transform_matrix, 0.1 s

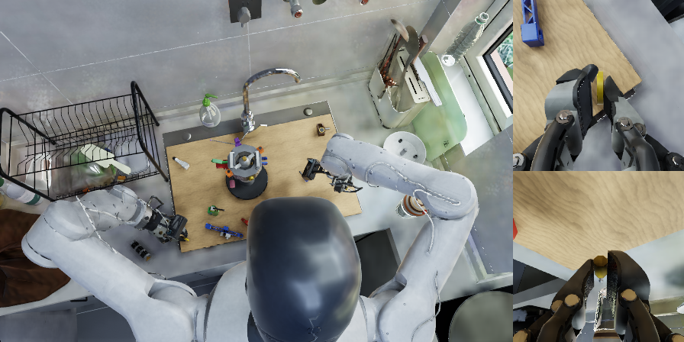R 399 -229 61, -11 -24 -96, 91 -41 0, 11. L 225 310 46, -27 -65 -71, -92 39 0, 5. Camera 50 48 1243, 32 1 -95, 1 -100 -1
right matrix: 0.394 0.912 -0.110 0.399 0.880 -0.409 -0.241 -0.229 -0.265 -0.002 -0.964 0.061; gripper: 0.011
left matrix: -0.273 -0.922 -0.274 0.225 -0.651 0.387 -0.653 0.310 0.708 0.000 -0.706 0.046; gripper: 0.005

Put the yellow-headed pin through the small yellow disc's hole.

right matrix: 0.395 0.912 -0.110 0.399 0.880 -0.410 -0.241 -0.229 -0.265 -0.002 -0.964 0.061; gripper: 0.000
left matrix: -0.273 -0.922 -0.275 0.226 -0.651 0.388 -0.653 0.310 0.708 0.001 -0.706 0.059; gripper: 0.000
